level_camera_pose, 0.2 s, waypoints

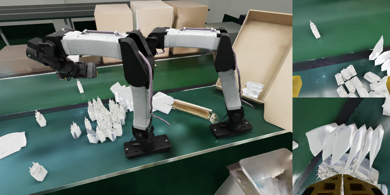R -53 413 633, -36 89 27, 69 45 -56, 0. L -284 350 575, -4 68 73, 100 -1 7, 94. Camera 613, 0 65 76, 100 0 0
R487603408464589527569545444000 L429588394496568573600499507094

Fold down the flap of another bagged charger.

R483606407466589530569545443000 L429588394496568573600498507094
